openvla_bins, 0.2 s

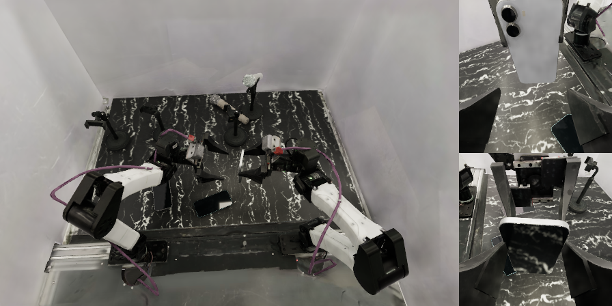R 46 33 779, -99 -9 11, 13 -90 43, 71. L -23 41 827, 99 15 -7, -16 92 -36, 90. Camera 928, 0 -53 -85

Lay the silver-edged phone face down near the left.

125 127 127 129 127 128 85 132 127 128 128 128 127 255
